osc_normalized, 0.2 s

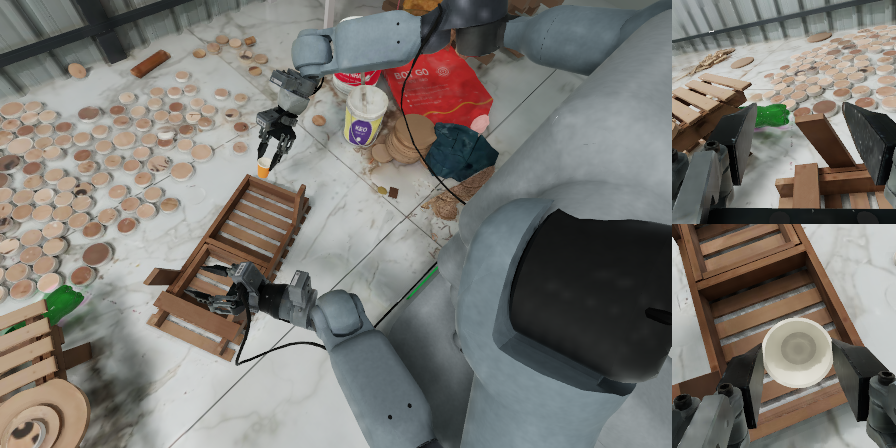R 545 92 228, -10 61 -79, 99 12 -3, 41. L 364 403 280, 84 52 -15, 47 -84 -26, 56. Camera 84 395 933, 25 -40 -88, -69 -71 13

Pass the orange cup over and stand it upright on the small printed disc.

[0.000, 0.124, 0.081, 0.035, 0.002, 0.003, 0.21, 0.040, -0.179, 0.015, 0.018, 0.019, -0.068, -0.09]
